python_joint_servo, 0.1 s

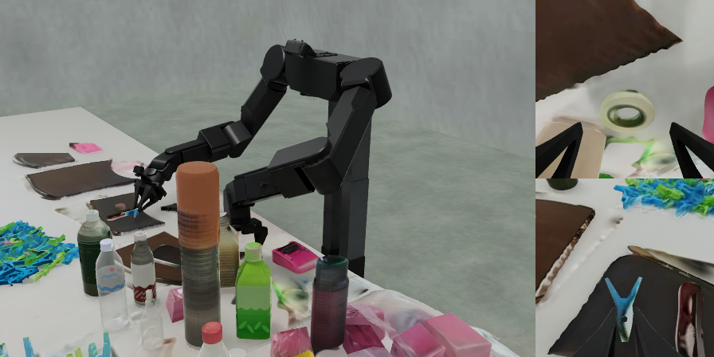R joints -18 33 16 -72 -33 26 30, 630 -283 56, 70 41 -59, 50 -86 -1, 16. L joints 65 -32 -102 89 50 -32 -72, 492 163 49, 4 20 -98, -98 18 0, 85. Torso joints 60. Base. Camera 1202 1429 800, -50 -80 -34, -85 53 0
right.servo_j([-0.308, 0.576, 0.288, -1.264, -0.581, 0.460, 0.517])
right.gripper.move(0.016)
left.servo_j([1.134, -0.558, -1.777, 1.552, 0.878, -0.565, -1.265])
left.gripper.move(0.085)
torso.move(0.060)
base.move(0.000, 0.000, 0.000)

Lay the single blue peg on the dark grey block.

right.servo_j([-0.301, 0.572, 0.287, -1.266, -0.579, 0.457, 0.517])
right.gripper.move(0.001)
left.servo_j([1.134, -0.556, -1.791, 1.548, 0.877, -0.555, -1.251])
left.gripper.move(0.086)
